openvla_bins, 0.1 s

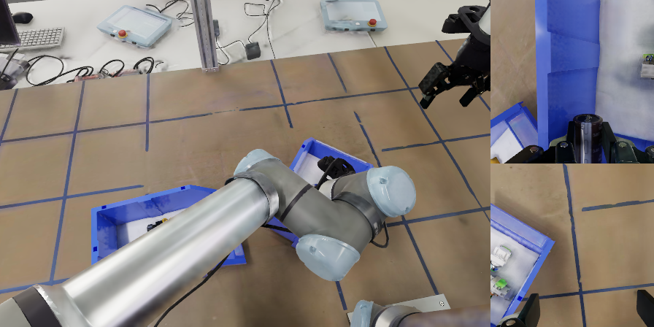R 436 -128 616, 0 57 82, 100 -6 4, 88. L 103 107 690, -38 21 90, 79 58 19, 27. Camera 772, 0 -49 -87

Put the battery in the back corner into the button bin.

128 128 128 128 128 128 255 128 128 127 128 128 128 1
